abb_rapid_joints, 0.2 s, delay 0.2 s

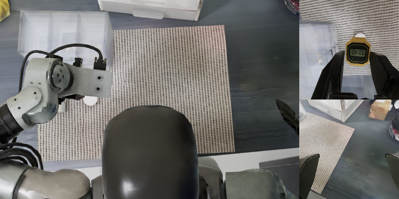R joints 10 -38 -69 -49 16 75 85, 174 -273 242, 74 35 -58, 40 -91 -4, 82. L joints -60 78 -45 -39 -9 51 -72, 230 140 154, 8 -23 -97, -98 17 -12, 31. Camera 30 13 1043, 18 -1 -98, -6 -100 0
T_ROB_R: MoveAbsJ [9.7,-38.3,-68.5,-49.1,15.8,74.9,84.9], vmax, fine, tool0;
T_ROB_R: g_MoveTo 81.8;
T_ROB_L: MoveAbsJ [-60.2,77.9,-45.4,-38.7,-8.9,51.1,-72.0], vmax, fine, tool0;
T_ROB_L: g_MoveTo 30.6;

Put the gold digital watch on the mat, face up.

T_ROB_L: MoveAbsJ [-63.8,73.0,-48.9,-44.8,-7.4,59.8,-72.0], vmax, fine, tool0;
T_ROB_L: g_MoveTo 20.0;
